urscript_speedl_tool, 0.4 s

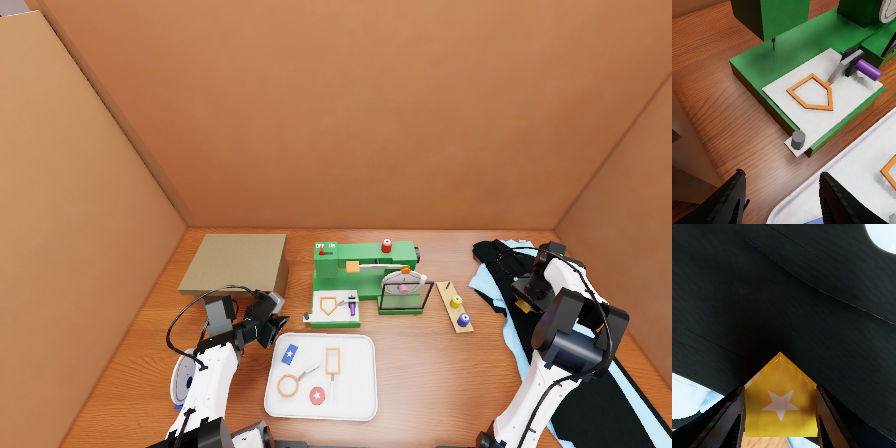R 578 795 417, 22 97 9, 46 -2 -89, 39. L -181 713 348, 53 57 63, 77 0 -64, 42. Camera 863, -2 71 70, 100 3 0

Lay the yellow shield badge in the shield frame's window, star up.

speedl(in_tool([-0.001, 0.002, 0.004, -0.05, -0.01, 0.56]), a=5) # right
rq_move(176) # right
speedl(in_tool([0.000, 0.000, 0.000, 0.00, 0.00, 0.00]), a=5) # left
rq_move(138) # left
